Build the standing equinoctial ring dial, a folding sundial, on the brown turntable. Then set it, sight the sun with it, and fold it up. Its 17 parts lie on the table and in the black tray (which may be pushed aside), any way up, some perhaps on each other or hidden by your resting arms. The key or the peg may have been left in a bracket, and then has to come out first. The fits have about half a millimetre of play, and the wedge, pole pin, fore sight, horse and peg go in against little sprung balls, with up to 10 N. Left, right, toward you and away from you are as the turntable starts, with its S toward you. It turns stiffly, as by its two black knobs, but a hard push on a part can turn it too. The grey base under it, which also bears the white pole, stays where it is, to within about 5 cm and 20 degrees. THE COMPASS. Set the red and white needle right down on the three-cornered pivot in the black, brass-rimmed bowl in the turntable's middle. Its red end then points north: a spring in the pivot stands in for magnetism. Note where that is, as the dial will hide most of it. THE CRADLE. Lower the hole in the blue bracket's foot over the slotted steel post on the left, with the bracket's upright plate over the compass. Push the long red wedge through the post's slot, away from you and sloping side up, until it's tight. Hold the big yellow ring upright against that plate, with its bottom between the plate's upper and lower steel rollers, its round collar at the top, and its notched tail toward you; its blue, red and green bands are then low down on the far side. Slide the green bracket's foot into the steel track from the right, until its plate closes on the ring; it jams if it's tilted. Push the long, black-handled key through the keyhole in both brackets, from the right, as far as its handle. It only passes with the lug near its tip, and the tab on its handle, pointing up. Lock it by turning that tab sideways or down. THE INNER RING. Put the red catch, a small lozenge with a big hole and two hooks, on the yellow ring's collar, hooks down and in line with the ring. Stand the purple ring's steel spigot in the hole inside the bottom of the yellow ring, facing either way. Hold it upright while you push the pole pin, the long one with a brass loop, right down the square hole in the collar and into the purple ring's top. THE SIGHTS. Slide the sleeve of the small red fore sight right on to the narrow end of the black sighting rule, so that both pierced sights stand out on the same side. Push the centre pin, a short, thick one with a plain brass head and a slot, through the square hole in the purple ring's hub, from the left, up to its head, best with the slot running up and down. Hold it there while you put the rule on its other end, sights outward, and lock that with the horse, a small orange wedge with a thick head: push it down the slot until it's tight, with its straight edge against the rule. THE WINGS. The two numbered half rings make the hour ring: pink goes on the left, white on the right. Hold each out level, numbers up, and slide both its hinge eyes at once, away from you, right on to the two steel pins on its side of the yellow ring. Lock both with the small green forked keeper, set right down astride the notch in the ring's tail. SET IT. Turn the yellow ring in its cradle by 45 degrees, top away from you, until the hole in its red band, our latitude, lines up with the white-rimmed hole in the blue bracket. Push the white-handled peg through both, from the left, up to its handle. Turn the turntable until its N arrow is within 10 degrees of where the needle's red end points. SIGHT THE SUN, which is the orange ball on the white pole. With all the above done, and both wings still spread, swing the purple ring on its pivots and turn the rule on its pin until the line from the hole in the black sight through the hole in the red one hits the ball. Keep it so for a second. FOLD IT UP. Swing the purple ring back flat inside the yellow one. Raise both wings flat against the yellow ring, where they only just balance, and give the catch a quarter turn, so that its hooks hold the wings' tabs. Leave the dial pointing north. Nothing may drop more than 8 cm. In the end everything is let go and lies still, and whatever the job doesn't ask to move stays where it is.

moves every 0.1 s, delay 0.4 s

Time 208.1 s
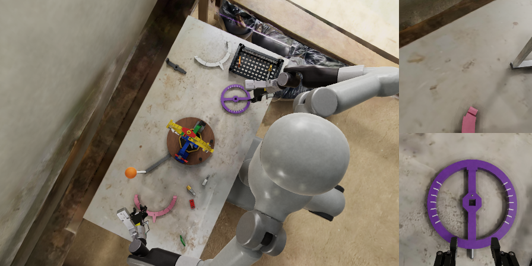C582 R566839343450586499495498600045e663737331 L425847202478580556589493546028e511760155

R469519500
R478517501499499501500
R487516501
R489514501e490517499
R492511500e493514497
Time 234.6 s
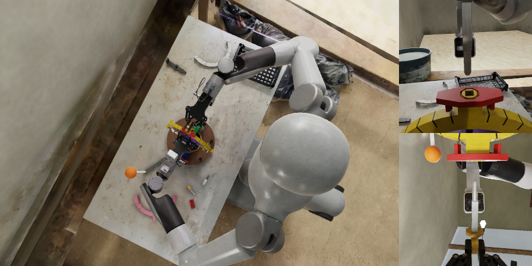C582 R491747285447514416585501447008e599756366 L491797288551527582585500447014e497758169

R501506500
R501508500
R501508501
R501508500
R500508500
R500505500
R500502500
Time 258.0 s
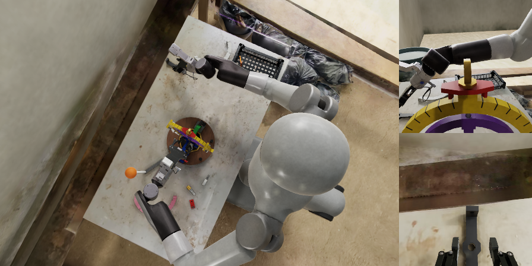C582 R468842388441571539554498584040e582783335 L487794281551527581585500447029e494750165

R491506505
R493504503
R495501501500500500460
R497499500500500500460
R498499500501499500474
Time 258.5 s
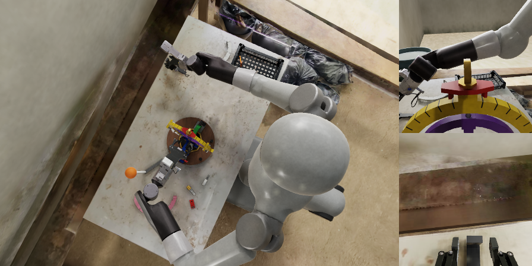C582 R460847394441571539554498584040e569777337 L487794281551527581585500447029e494750165

R499500500500499500482
R499499500500500500482
R500499501500501500482
hold
hold
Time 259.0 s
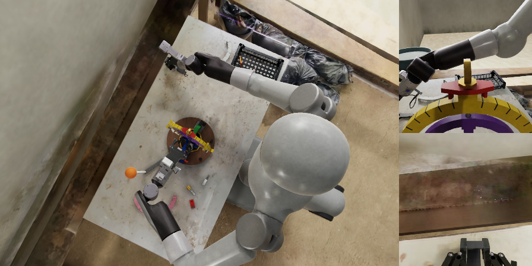C582 R458848394441571539553498585020e566776337 L487794281551527581585500447029e494750165

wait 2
R499491500 L503491497502498498500
R499482500 L505483495504496496500
R500474502 L507475489510491493500
R502472503 L509469486515486490500
R502466497498495505490 L509477485517485487500
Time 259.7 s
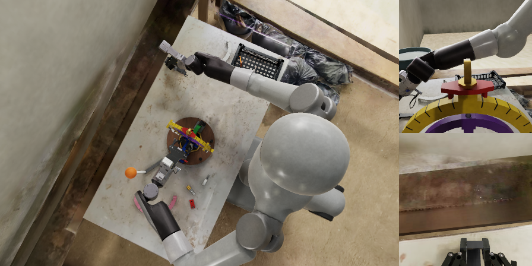C582 R458848394441571539554498584020e566776337 L487793281551527582585500447029e495750164

R502462492494490509490 L508482487518485485500
R508458483492487512490 L508486491519486483500
R510452473491486514490 L508485493520487483500
R512454466491485513490 L510483496520488481500e521525499
R512456464491485513490 L511480498520490480500e523528502
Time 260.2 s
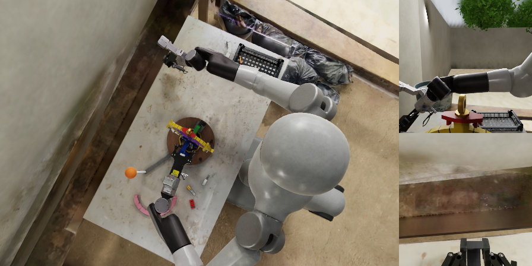C582 R457833391436569533549504587020e573777339 L490779276534497594594496466029e503749153

R512457462491485513490 L512476498518492481500
R513458461491484514490 L514473497516494483500
R512457460490484514490 L511475496512495488500
R513458461490484513490e515502499 L509479496508496492500
R512457460490484514490e510503497 L505486497504498496500
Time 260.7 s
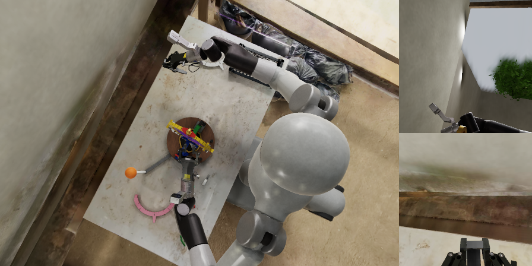C582 R460808373415553500519530593020e590779345 L493769273504456590595473483029e513757151

R512458459489484514490 L504491498502499498500
R512458458488484514490 L501495498e508504498
R513457460489485514490 L501498499e509505499
R513457459489485514490
R513456458489485513490
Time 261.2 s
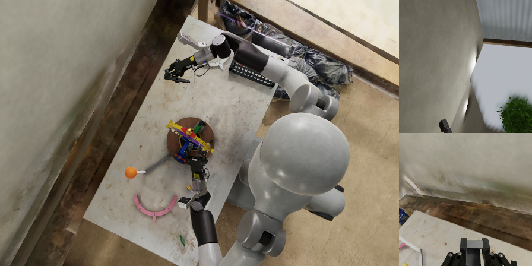C582 R466784351410525464480549585020e598779346 L497759271490443582591461484029e517760150

R512456458489485513490
R512454457489485513490
R513454458489486512490
R514454458489487512490
R514454457490487512490e482510480
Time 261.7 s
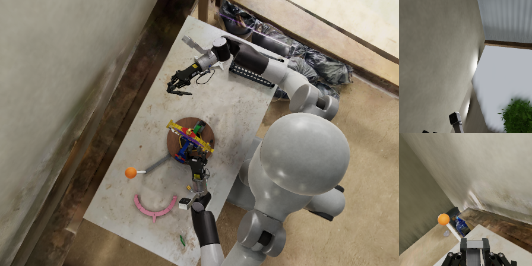C582 R473761329422493438445555563020e598780344 L497759271488443581591460485029e520761149

R514454457490488512490e479510479
R513456463490489511490
R512462466492490510490 Le505504500
R508472475494492508490 Le505504500
R506479482495493507490
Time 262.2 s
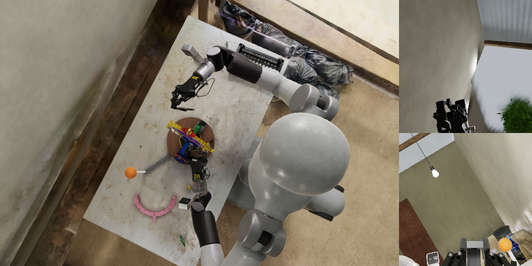C582 R480737307444465425421550536020e591784337 L497758271489443581591460485029e520761149

R503488490497495505490
R502493493498497503490
R500497497
hold
hold
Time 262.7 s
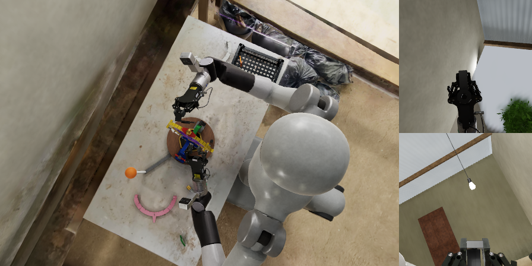C582 R485722294462448424410541517020e583785331 L497758271489443581591460485029e521762149

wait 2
L497492504
L494484508501501499500
L488469515502502500500
L483458520502503500500
L483453520503500500500
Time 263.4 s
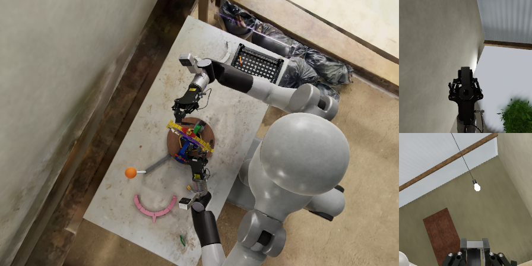C582 R485721293464447424409540515020e582785331 L497758271489443581590460485029e520762149

L484456518502497501500e493506510
L490467515501497501500e497508510
L493475512502497500500
L496482513
L497485514
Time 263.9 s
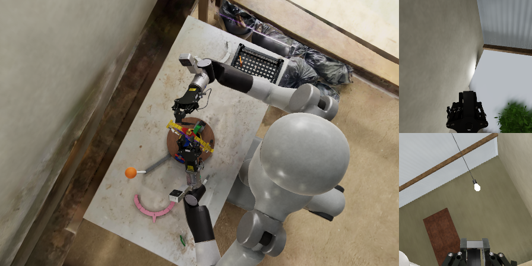C582 R485721293464447424409540515020e582785331 L490741280489442580590459482029e516762153

L497487513
L497489513
L498492510
L498495507
L498499504
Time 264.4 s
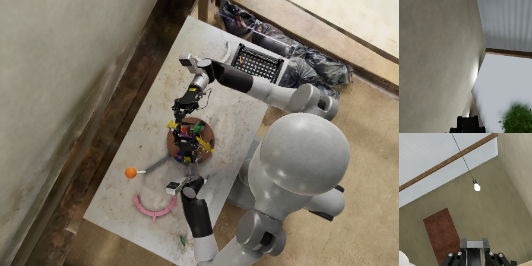C582 R485721293464447424409540515020e582785331 L487730287487440579590460484029e514766158

L499501502
L499503501
L499502500
L498502500
L498502501
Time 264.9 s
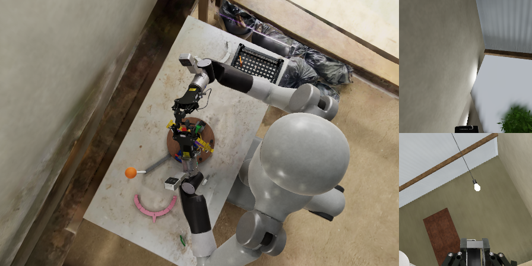C582 R485721293464447424409540515020e582785331 L487727291488440579590460484029e512767162

L499502501
L499502500
L499502500
L499502500
L499502500
L499502500
L499502501
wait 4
L499500500500498500500
L498500500
hold
hold
hold
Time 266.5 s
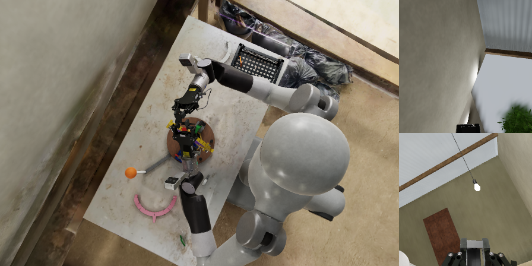C582 R485721293464447424409540515020e582785331 L486727291487440579590460485029e512767162

hold
L501500500499500501470
L501500500499500501470
L499500500500500500482
L499500500500500500482
L499500500500500500482
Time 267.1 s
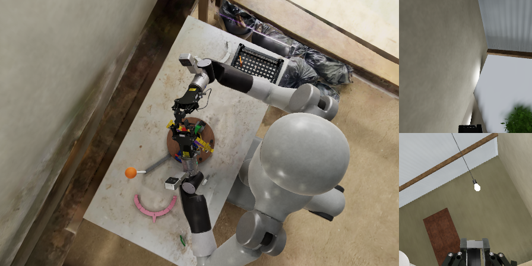C582 R485721293464447424409540515020e582785331 L486727291486440579591460486024e512767162

hold
hold
hold
hold
R500500500500500500517
R500500500500500500517
R500500500500500500514
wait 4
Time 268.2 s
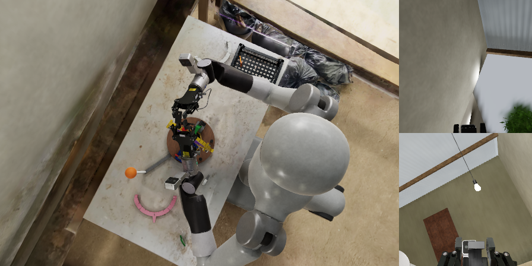C582 R485721293464446424409540515034e582785331 L486728291486440579591460486018e512767162

R503505507
R506509513
R506514517
R506515517
R504512513
R501508509
R500505504
